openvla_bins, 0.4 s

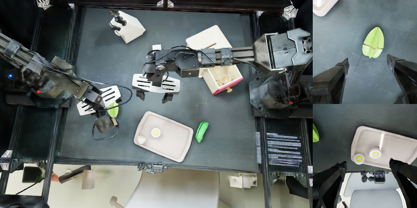R -11 -16 775, -9 42 90, 99 14 4, 60. L -172 1 818, 16 22 96, -90 43 5, 60. Camera 912, 0 -25 -97

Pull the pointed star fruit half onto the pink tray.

126 121 122 105 140 136 255 123 143 135 165 108 164 255
